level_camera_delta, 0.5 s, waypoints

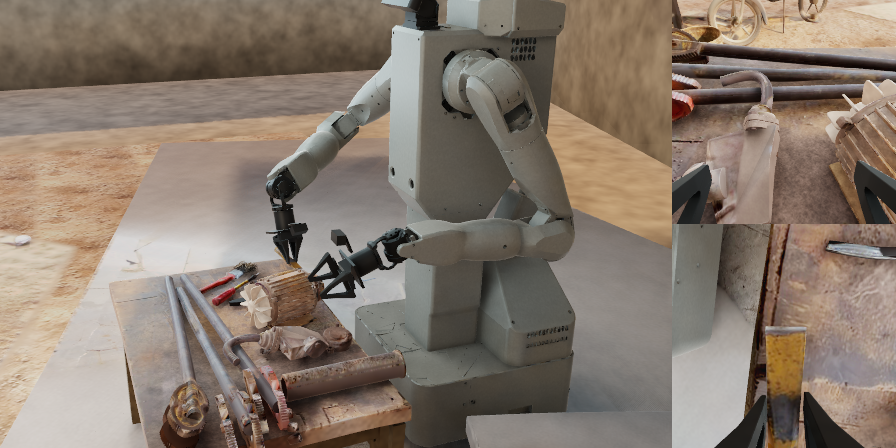R -128 842 2010, 17 95 -26, -88 2 -48, 23. L -40 741 1609, -88 37 -30, -33 -1 95, 89. Camera 889, 0 34 94, 100 0 0

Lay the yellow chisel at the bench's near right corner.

R496517498499499501477 L500497499
